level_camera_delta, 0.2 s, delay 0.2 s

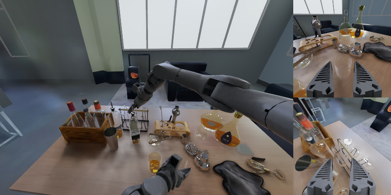R -102 472 646, -44 83 34, 65 3 76, 77. L 183 631 342, 54 58 61, 74 1 -67, 91. Base. Camera 696, -1 50 87, 100 1 0

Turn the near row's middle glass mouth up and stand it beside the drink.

R494506502501498496499 L501500499500500500501 B500500500
